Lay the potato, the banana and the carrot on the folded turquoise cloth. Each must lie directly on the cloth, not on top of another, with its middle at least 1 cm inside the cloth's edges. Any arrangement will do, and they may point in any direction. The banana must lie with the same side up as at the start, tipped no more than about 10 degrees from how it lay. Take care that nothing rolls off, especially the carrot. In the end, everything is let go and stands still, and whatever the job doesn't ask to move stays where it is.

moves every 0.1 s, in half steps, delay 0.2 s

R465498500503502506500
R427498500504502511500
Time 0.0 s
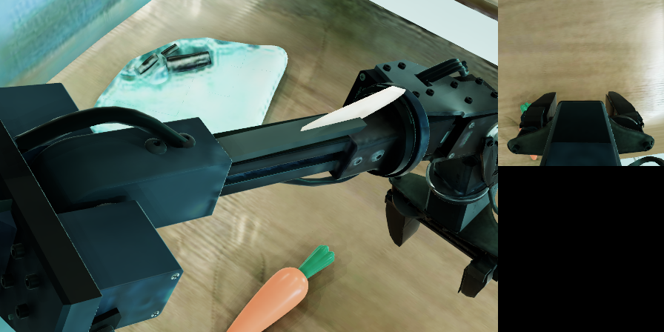C555 R535631322506600499431505572056

R396496499504504509500
R381486506504506501500
R384498510
R398508509502500502500
R436530506
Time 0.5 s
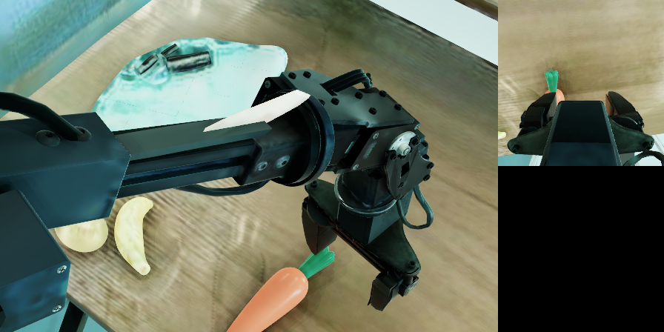C555 R516631320501600499434502575056

R466546504
R484534501
R487516498
R490508500
R492506500
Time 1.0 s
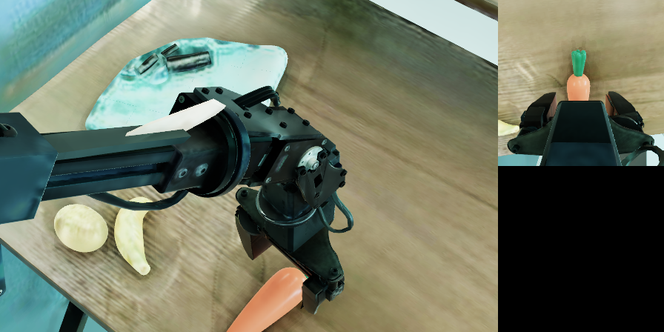C555 R507636322503600501434502575056

R490504500
R492504500
R494504499
R496502499
R496502501
hold
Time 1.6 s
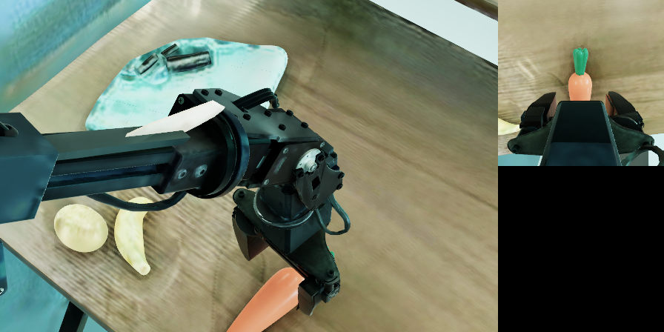C555 R506637322502600501434501575056

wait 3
R502524500
R504550499
R499550496
R499536496
R502516498
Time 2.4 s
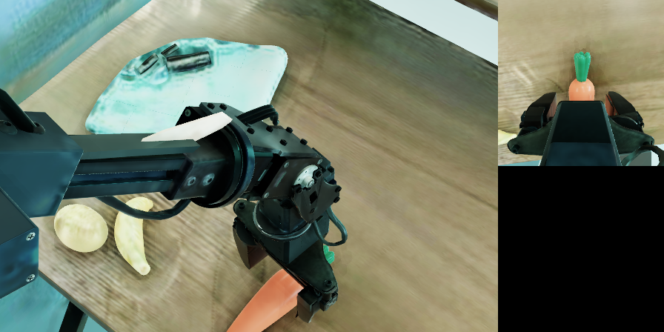C555 R506643322502600501434500575056

R502506498
hold
hold
R500500500500500500460
R500500500500500500460
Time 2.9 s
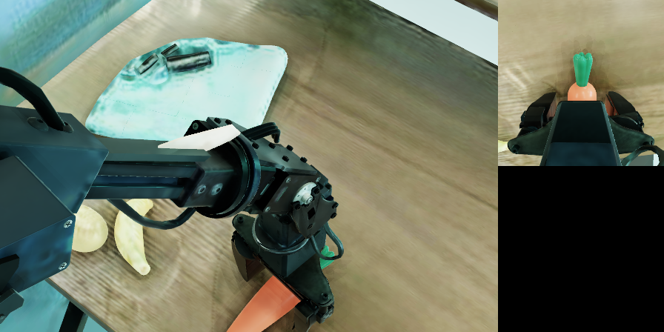C555 R506646322501600501434500575056

R502498500502500500460
R500498500500500500473
R500500498500500500474
R500500500500500500474
hold
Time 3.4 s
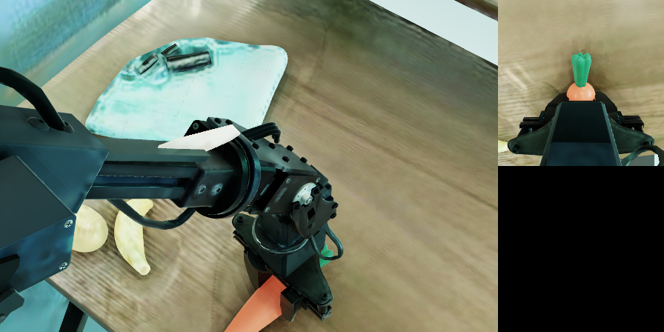C555 R506646322501600501434500575027

R500470510500496500490
R497442519500492500490
R490446565500470498490
R487454614505450495490
R477474635502430498490
R470490634498422500490
R470498632498420500490
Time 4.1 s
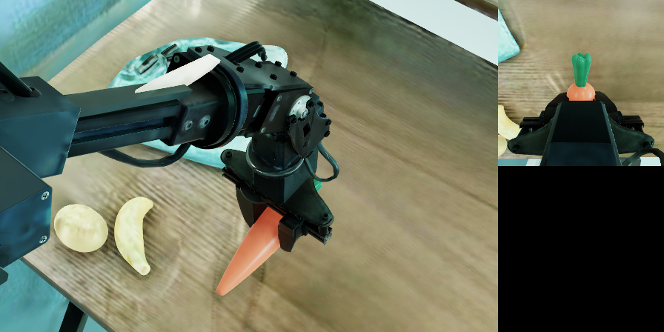C555 R504636336501600502420500559026

R470496634500420500490
R470498632498426498490
R472504630498432498490
R475524602498450500490
R480544577498470498490
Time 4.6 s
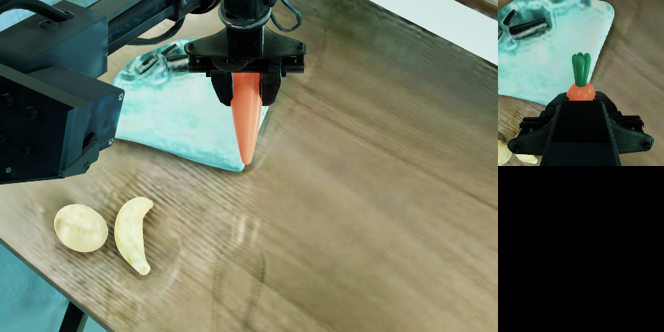C555 R498634369500600503400500497026

R489548537496486499490
R496542511496494499490
R500520500
R502504502
hold
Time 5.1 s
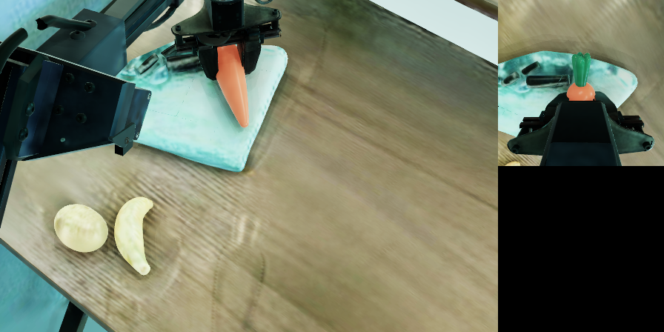C555 R494642381499600500402499478026

R503498504
R502498502
hold
R504498501
hold
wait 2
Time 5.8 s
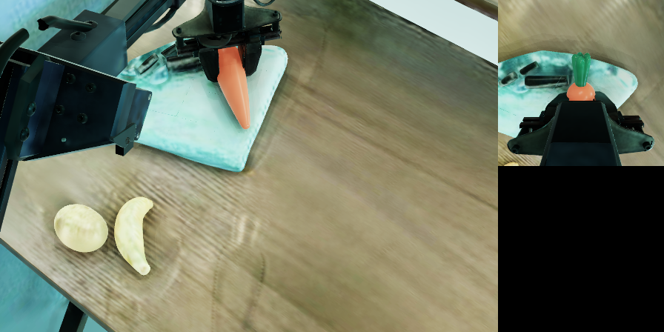C555 R495643381499600500402499478026

hold
R500500502502500500515
R498500500500500500515
R500498500500500500513
hold
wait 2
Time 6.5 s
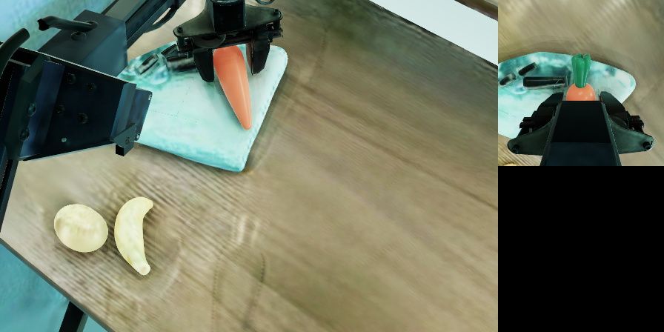C555 R495643381500600501403500478040

hold
R497464494
R492428491500498500500
R467424455500474500500
R443422425506452499500
R427444402506436499500
R417462396504426499500
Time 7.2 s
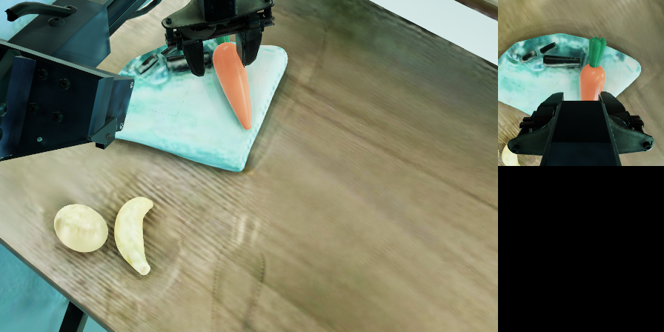C555 R491634375499600498406498465040

R414474390502424502500
R416478392504424501500
R420494397504434501500
R422510401504446501500
R447540437504470499500
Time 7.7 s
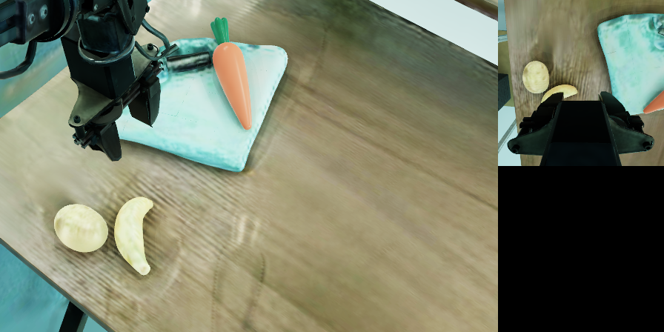C555 R472629348500600498448498414040

R472560471504488501500
R488540490
R492516491
R493504497
R496504499
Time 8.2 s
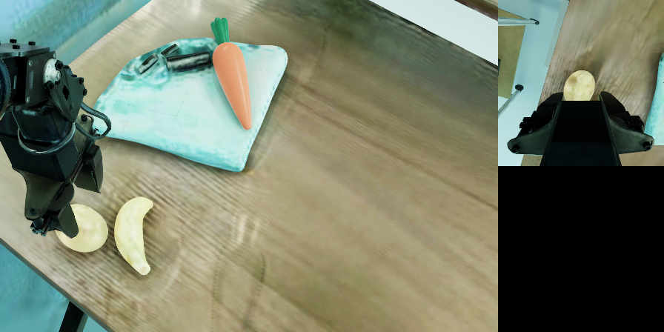C555 R463637338501600502467502406040

R496504499
R495504497
hold
hold
hold
hold
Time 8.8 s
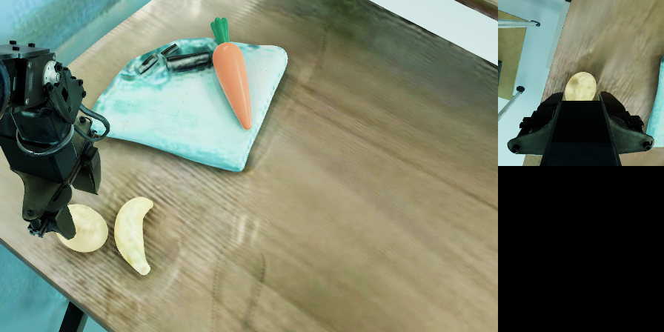C555 R463637337500600502467502406040

R500524498498500500516
R502548498500500500516
R501550494498500500509
R499538494
R500516498
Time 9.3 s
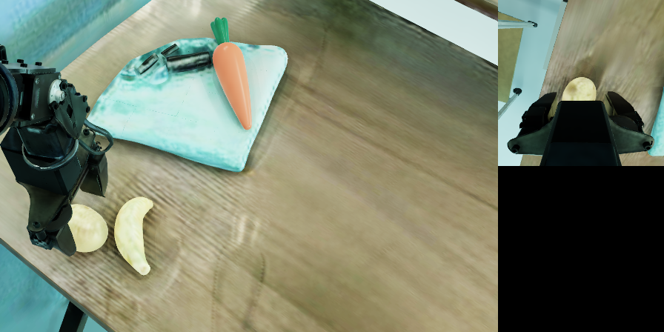C555 R463643338500600502467502406055

R500506498
hold
hold
R500500500500502500460
R500500500500502500460
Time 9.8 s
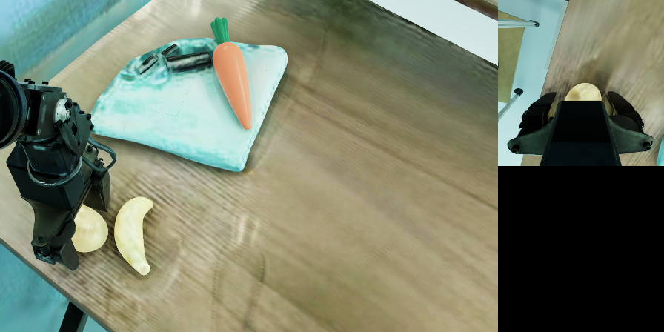C555 R463646337500600501467501406055

R500500500500500500460
R500500500500500500464
R500500500500500500464
R500500500500500500464
R503472507500504500490
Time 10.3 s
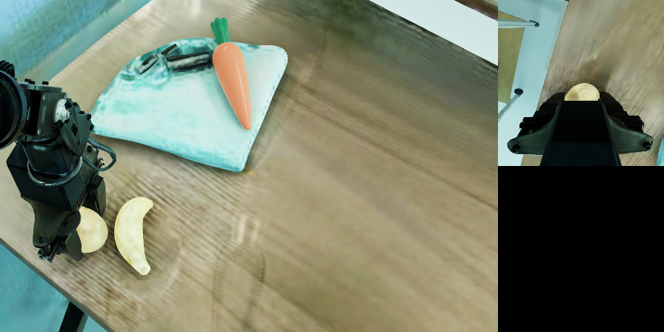C555 R463646337500600501467501406037

R505444513500506500490
R518442550500528500490
R532444596506554497490
R538462613504568497490
R543480610498576500490
R545494608498572500490
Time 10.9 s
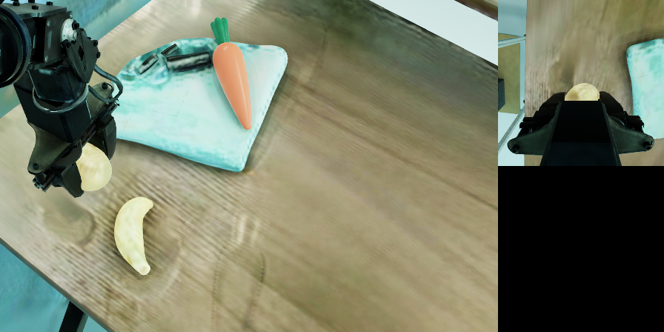C555 R465635349499600502443502418036

R544502606498566498490
R533528575498542498490
R525552546498520498490
R516550517496508499490
R511538506
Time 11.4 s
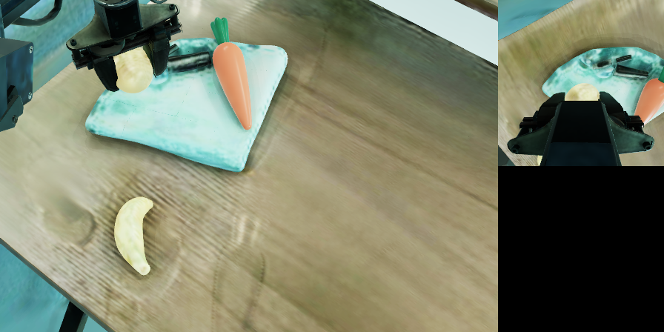C555 R473636373499600502410500457036

R509516502
R509500502
R508500500
R508498500
R508496500
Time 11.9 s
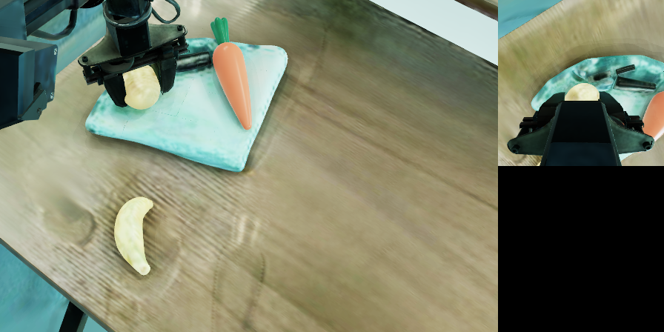C555 R474643374499600500409499459036

R510498500
R506500501
R506498501
R504498501
hold
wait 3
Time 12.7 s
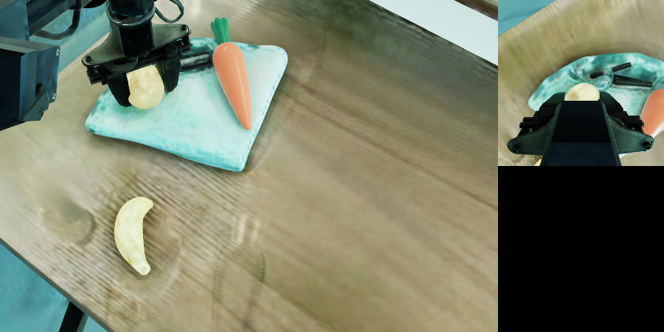C555 R475642374499600501409500459036

R498500500500500500514
R500502498500500500514
R500500500500500500512
hold
hold
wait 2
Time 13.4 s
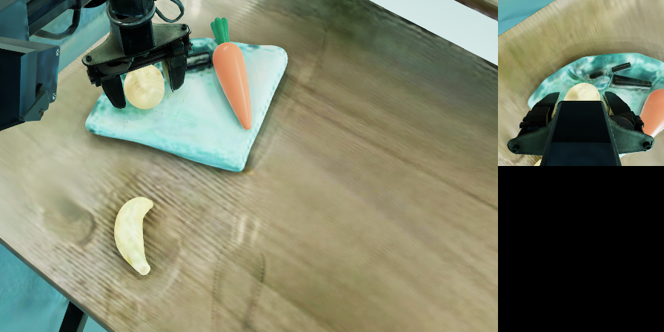C555 R475642374499600501409500460048

R499466494
R500434488
R497434443500512500500
R496434405504524499500
R497452376502532500500
R498466370504536499500
R495490377502530500500
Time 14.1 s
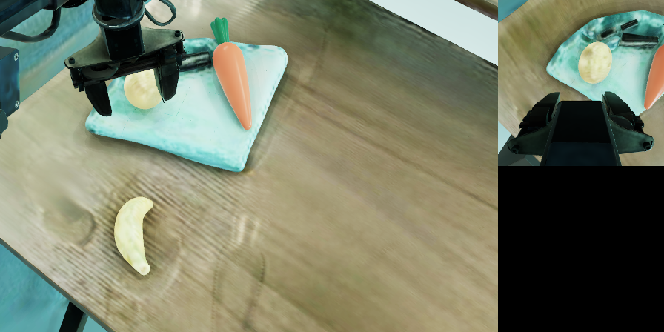C555 R474633362499600499405499470048

R495508389504524499500
R497536429502514500500
R498554466502506500500
R498538488
R496516491
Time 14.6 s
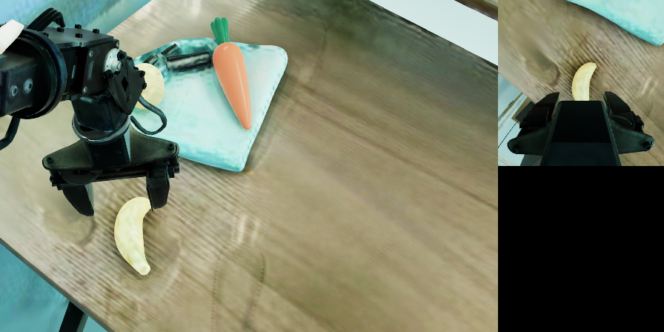C555 R474635338501600502401501490048

R497504494
R497502496
R497502496
R499502496
hold
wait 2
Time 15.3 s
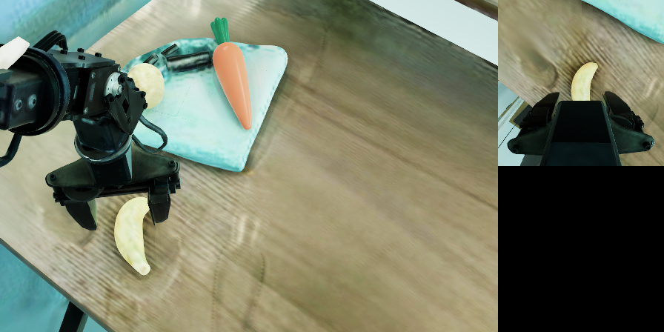C555 R474638337501600502401501490048

hold
R500522500500500500507
R500544498500500500507
R499546494496500503505
R497536494
R500516498
R498506498
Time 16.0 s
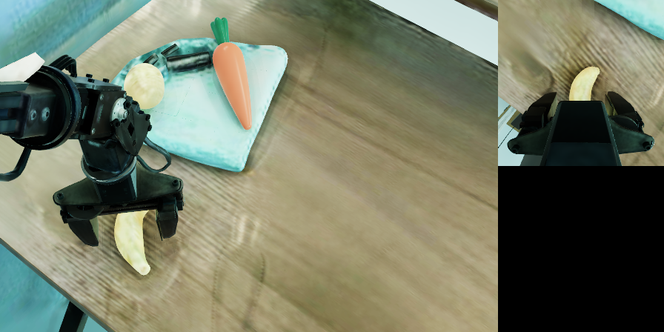C555 R474645337501600502400501490055

hold
hold
R498502500500500500460
R498502500500500500460
R498500500500500500460
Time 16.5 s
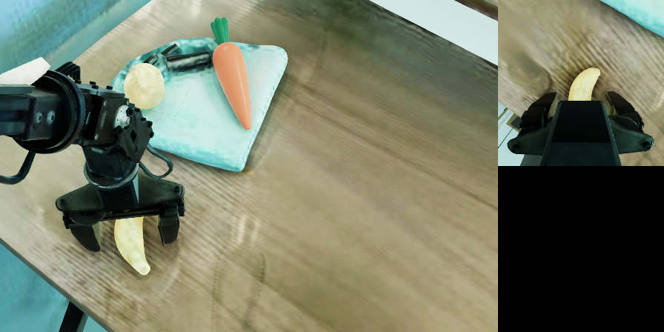C555 R474646337501600502400501490049

R500500500500500500477
R500500500500500500479
R498500500500500500479
R500500500500500500479
R503470507
R505440513500496500490
R519432549500484500490
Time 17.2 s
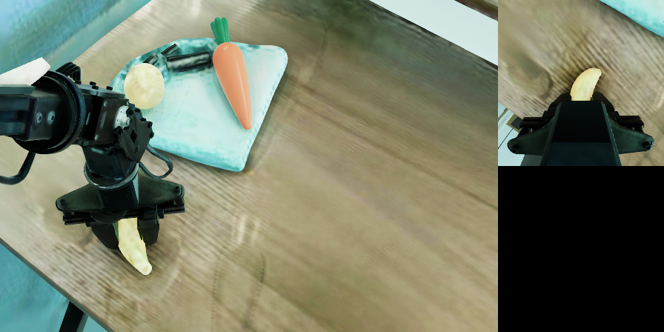C555 R474647337501600501400501490022

R540428592506472499490
R547444609504466499490
R549462607502466498490
R544494593500472498490
R540516582500480500490
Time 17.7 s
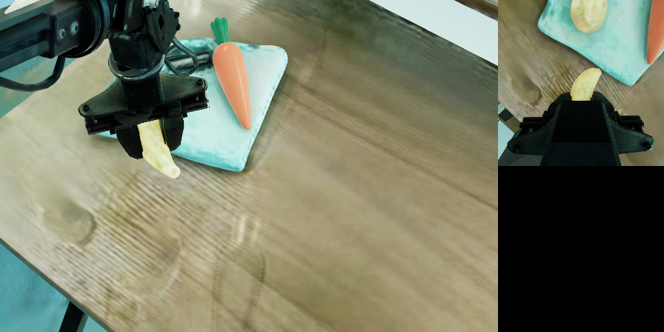C555 R480632354500600502404501471022

R526548550496488501490
R517568527
R508558509
R507540503
R507514503
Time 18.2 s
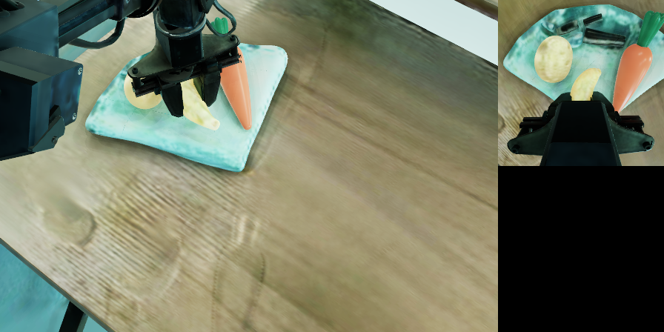C555 R486640367499600500408499460022

R506502501
R504500501
R504500501
R504500501
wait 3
R502498500500500500515
R502498500500500500515
R502498500500500500512
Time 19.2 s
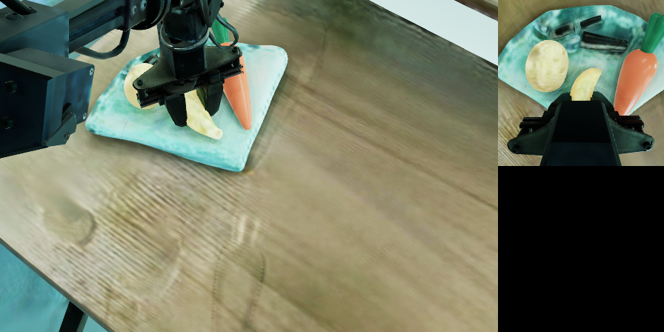C555 R486643368499600501409500459022

hold
hold
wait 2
R500466500
R500434500
R497410494
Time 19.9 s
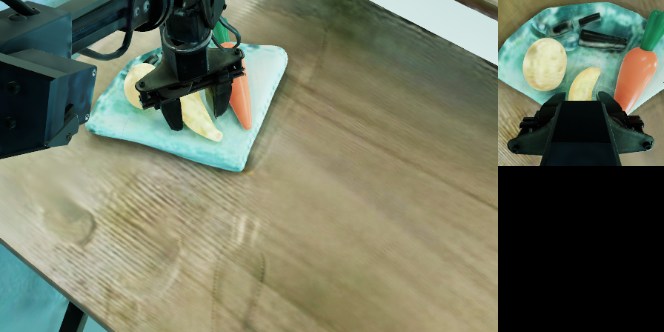C555 R486643368499600500409499459035

R497388493
R492408477
R487432466
R491462473
R495484487
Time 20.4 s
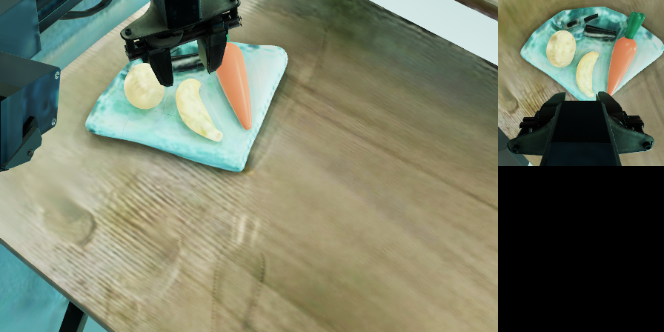C555 R485625365499600501409499459035

R499494494
R499496494
R499496494
R499496494
R499498494
R500496498
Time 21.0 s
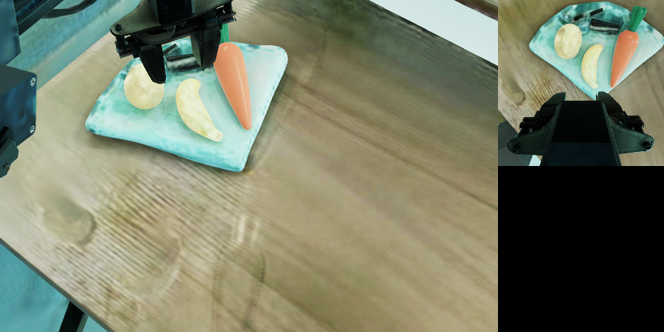C555 R485622363499600501409500459035

hold
hold
hold
hold
hold
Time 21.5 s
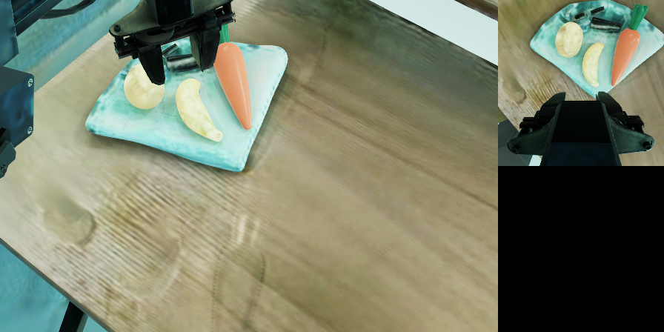C555 R485622363499600501409500459035

hold
hold
hold
hold
hold
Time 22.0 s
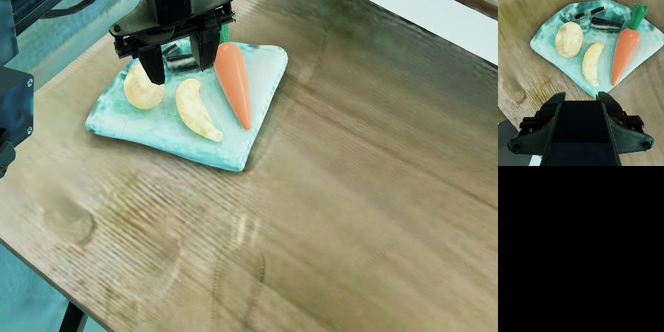C555 R485622363499600501409500459035

hold
hold
hold
hold
hold
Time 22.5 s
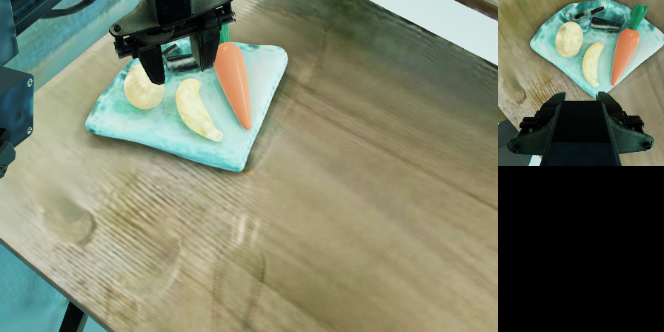C555 R485622363499600501409500459035

done
